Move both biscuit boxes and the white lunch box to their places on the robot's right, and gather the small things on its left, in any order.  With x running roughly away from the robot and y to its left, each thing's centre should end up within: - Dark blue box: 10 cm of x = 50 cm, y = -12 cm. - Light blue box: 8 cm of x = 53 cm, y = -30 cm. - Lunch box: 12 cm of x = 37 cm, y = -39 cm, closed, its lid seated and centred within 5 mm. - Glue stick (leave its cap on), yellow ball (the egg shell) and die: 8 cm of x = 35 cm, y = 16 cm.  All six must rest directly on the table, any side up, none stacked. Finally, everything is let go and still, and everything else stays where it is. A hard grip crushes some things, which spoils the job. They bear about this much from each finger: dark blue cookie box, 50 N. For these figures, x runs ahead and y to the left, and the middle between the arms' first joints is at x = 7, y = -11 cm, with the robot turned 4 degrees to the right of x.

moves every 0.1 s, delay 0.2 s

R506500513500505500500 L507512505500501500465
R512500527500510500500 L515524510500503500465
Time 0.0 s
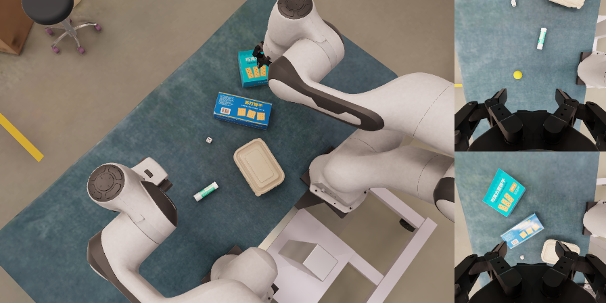C577 R532735363500600501572501430085e618651280 L448736270501600499574499433085e534651190

R516500534499513500500 L519532513500504500468
R519501543499516499500 L526541515500505499484
R519504548499517498500 L529545516500504499500
R518505549499517497500 L529545517500503499500
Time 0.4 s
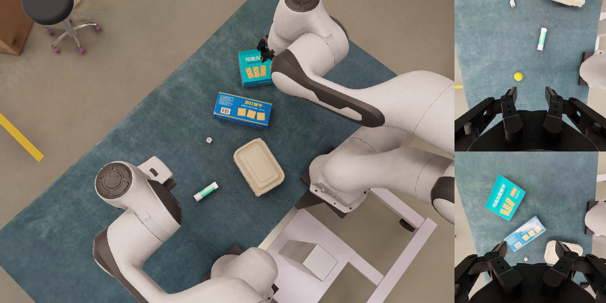C577 R535734368498600502566503425085e617651280 L450740272499600499572500430050e533651190

R519507552499517497500 L530546517500503498500
R519507553498518496500 L531547516500503498500
R519506552498517496500 L531546515499503498500
R520506552498518496500 L532546514498503498500
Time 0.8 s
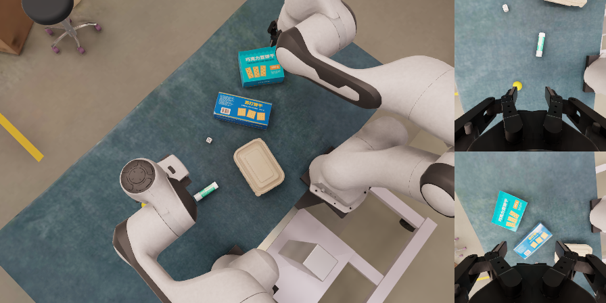C577 R540733379497600501553503415085e612649283 L457751277498600500568501426050e532650190

R520506553499518496500 L533546513498503497500
R520506552499517496500 L532545513498503497500
R520506551499517496500 L533546512498503497500
R520506549499516496500 L533546510498502498500
